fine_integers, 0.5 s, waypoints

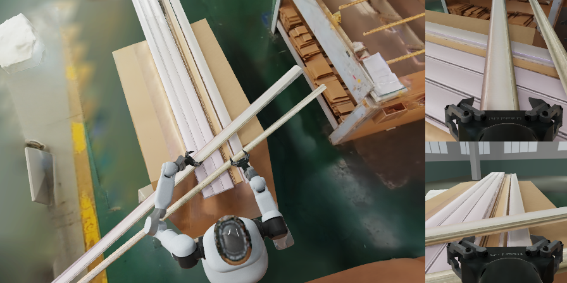R 535 -209 143, 94 17 -31, 18 -98 0, 102. L 601 47 108, 36 -68 -64, -89 -46 0, 102. Camera -1 15 1750, 38 -5 -92, -28 -96 -6
53523,-20931,14291,-24463,-2248,-17791,10180,60069,4742,10776,21393,-13002,10106,10180

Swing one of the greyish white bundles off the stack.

53523,-20931,14291,-24463,-2248,-17791,10180,60242,4998,5110,21456,-13110,9959,10180
